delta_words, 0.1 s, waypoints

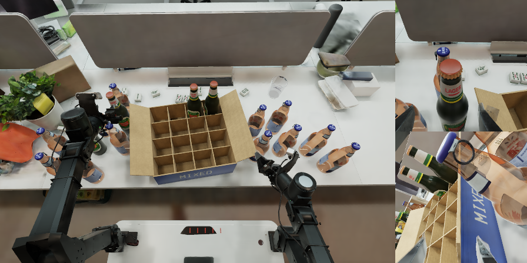R 230 717 289, -46 23 86, 57 82 9, 48. L -344 621 444, 0 40 92, 100 -2 1, 55. Camera 896, 0 87 48, 100 0 0

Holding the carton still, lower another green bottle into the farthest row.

R left 8 down 14 near 10 tipnear 2 ccw 2 open 1 L left 2 up 17 away 4 tipaway 3 tipleft 1 open 1
